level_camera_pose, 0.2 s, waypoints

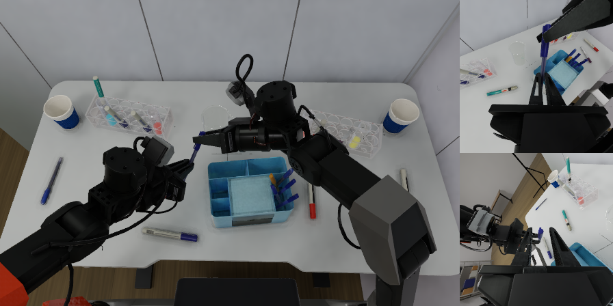R -61 585 329, -93 33 17, 36 67 65, 30. L -95 630 289, 58 45 68, 78 -9 -62, 7. Camera 853, -1 89 45, 100 1 0
R485646332407533517536567565030 L476657322558545568578491438007

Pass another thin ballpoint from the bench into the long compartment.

R484646332407532517535566566000 L476657322558545568578491438000
